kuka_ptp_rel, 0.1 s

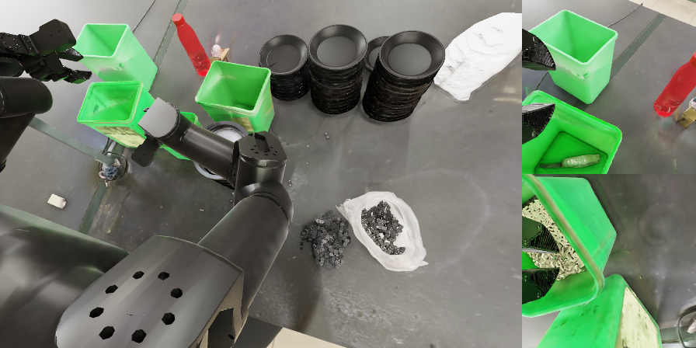R joints -48 -3 86 -75 51 7 51, 396 210 108, 27 42 -87, 25 84 48, 16. L joints -4 47 -9 -131 -72 68 -92, 436 417 338, 53 23 -82, -64 -53 -56, 38. Camera 108 -324 857, 27 26 -93, 30 -94 -18

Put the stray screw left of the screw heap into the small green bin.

R: PTP_REL {A1 0.36, A2 -0.79, A3 -1.62, A4 -2.32, A5 -1.47, A6 1.63, A7 2.72}
R: GRIP(17.5)
L: GRIP(38.6)
